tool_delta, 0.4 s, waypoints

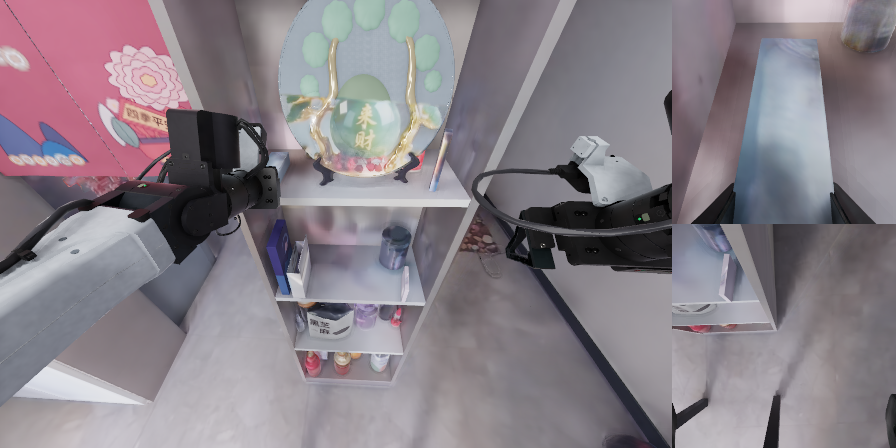R 282 244 207, 3 87 49, 100 1 -7, 98. L -147 243 394, 4 42 91, 100 0 -4, 39. Camera 630, -2 67 74, 100 3 0

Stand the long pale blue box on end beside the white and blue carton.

R500500500500500500501 L514499482500499500461
